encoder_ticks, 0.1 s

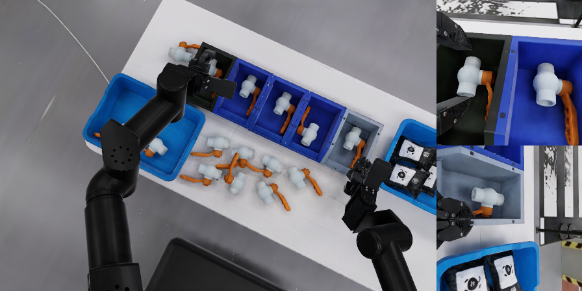R joints -41 -37 59 -86 -80 24 -44, 593 -172 65, 71 1 -71, 1 -100 0, 3. L joints -66 37 -89 -45 4 11 -30, 655 380 46, 51 0 -86, -86 -11 -51, 79. Camera 210 125 1410, 17 8 -98, 45 -89 0
1587,1632,2723,1071,1143,2324,1545,3,1296,2470,1033,1536,2099,2177,1701,79

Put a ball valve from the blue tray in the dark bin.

1588,1633,2724,1073,1144,2323,1546,26,1279,2533,1036,1415,2103,2245,1683,79
